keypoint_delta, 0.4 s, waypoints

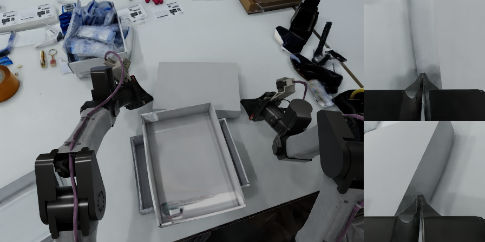R 213 660 441, -47 15 87, 80 49 35, 0. L -111 664 459, 53 50 69, 78 -60 -15, 0. Camera 703, 0 88 48, 100 0 0

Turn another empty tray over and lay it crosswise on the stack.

R497508495501506498501507498 L504505497499503497499504497
